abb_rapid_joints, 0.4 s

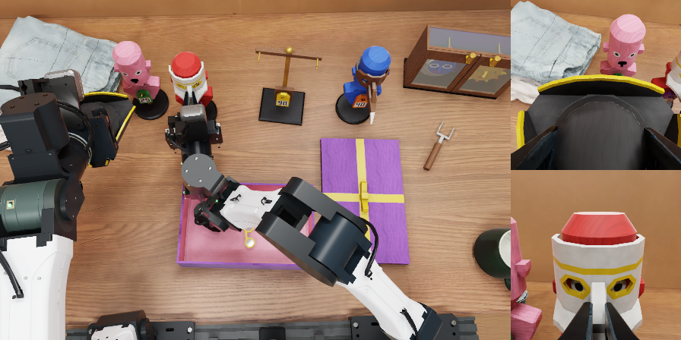R joints 54 138 79 68 48 -6, 440 146 161, 99 10 10, 11 -99 0, 9. L joints 6 65 68 -42 0 -2, 336 285 293, 76 8 -65, 13 -99 3, 52. Camera 34 33 899, 33 -1 -94, -2 -100 0
T_ROB_R: MoveAbsJ [54.3,138.2,78.6,67.8,47.7,-5.5], vmax, fine, tool0;
T_ROB_R: g_MoveTo 8.5;
T_ROB_L: MoveAbsJ [6.3,65.5,67.6,-42.4,-0.3,-2.0], vmax, fine, tool0;
T_ROB_L: g_MoveTo 51.6;

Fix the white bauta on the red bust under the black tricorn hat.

T_ROB_R: g_MoveTo 0.0;
T_ROB_L: MoveAbsJ [-0.6,77.7,81.0,-45.8,-6.2,-7.6], vmax, fine, tool0;
T_ROB_L: g_MoveTo 10.9;
